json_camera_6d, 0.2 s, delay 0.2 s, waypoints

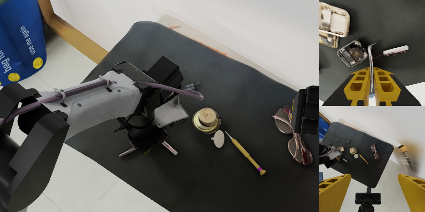R 263 16 573, 8 2 100, 99 11 -8, 94. L -33 77 873, 3 45 89, 54 74 -40, 5. Camera 819, 0 -48 -88
{"right": {"position": [0.263, 0.016, 0.573], "rotation": [0.114, -0.993, 0.010, 0.991, 0.113, -0.078], "gripper": 0.094}, "left": {"position": [-0.033, 0.077, 0.873], "rotation": [0.841, -0.495, 0.217, 0.539, 0.744, -0.395], "gripper": 0.005}}

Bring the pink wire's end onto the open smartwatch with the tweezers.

{"right": {"position": [0.263, 0.016, 0.573], "rotation": [0.114, -0.993, 0.009, 0.991, 0.113, -0.078], "gripper": 0.094}, "left": {"position": [-0.035, 0.083, 0.869], "rotation": [0.845, -0.512, 0.153, 0.525, 0.742, -0.417], "gripper": 0.000}}
